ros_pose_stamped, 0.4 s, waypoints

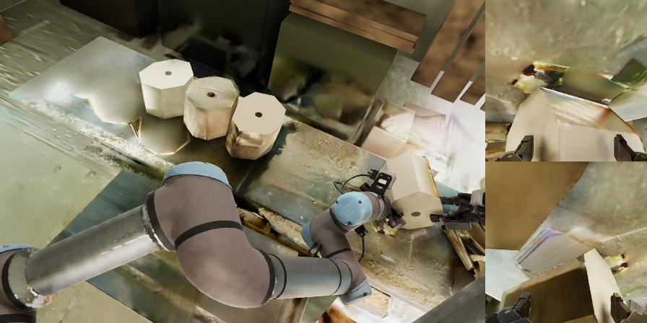R 651 -545 63, 30 68 -67, -86 49 11, 88. L 638 -410 56, 58 -59 -56, 74 67 7, 88. Camera 18 -4 868, 62 5 -78, 22 -97 11
right_pose: {position: {x: 0.6506, y: -0.5446, z: 0.0634}, orientation: {x: -0.441, y: 0.801, z: 0.245, w: 0.322}}
right_gripper: {position: 0.0876}
left_pose: {position: {x: 0.6377, y: -0.4102, z: 0.0563}, orientation: {x: 0.374, y: 0.801, z: -0.162, w: 0.438}}
left_gripper: {position: 0.0876}

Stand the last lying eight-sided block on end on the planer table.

right_pose: {position: {x: 0.6529, y: -0.5385, z: 0.0593}, orientation: {x: -0.441, y: 0.801, z: 0.245, w: 0.322}}
left_pose: {position: {x: 0.6426, y: -0.4153, z: 0.0527}, orientation: {x: 0.376, y: 0.800, z: -0.163, w: 0.438}}
